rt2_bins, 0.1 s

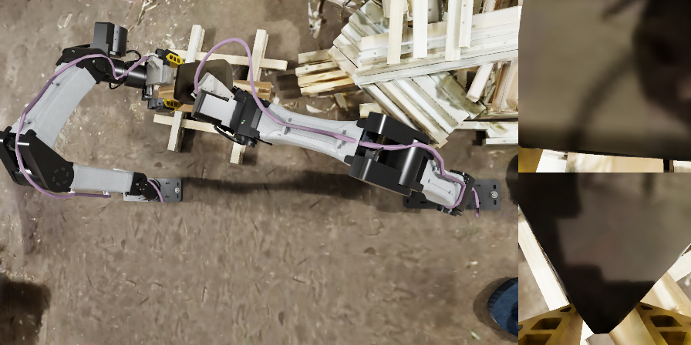R 214 105 128, 42 49 -76, 76 -65 1, 31. L 275 249 121, -3 -67 -74, -100 4 0, 93. Camera 4 -199 883, 5 29 -96, 1 -96 -29

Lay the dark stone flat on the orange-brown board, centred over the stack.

0 130 127 117 125 129 127 182 130 129 119 127 127 129 21
